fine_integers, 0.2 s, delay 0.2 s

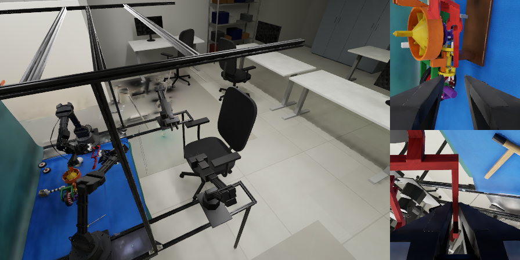R -91 -118 226, -64 -29 -72, 74 -50 -46, 3. L -133 13 218, 81 -24 -53, -56 -6 -83, 18. Camera -346 1033 1182, -32 -70 -63, -91 42 0
-9149,-11793,22574,-23707,-15159,11313,336,-13301,1312,21811,-16238,17499,-11422,1830

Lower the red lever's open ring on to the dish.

-9178,-11766,22613,-23671,-15192,11295,0,-12335,679,21059,-16342,17542,-11468,1764
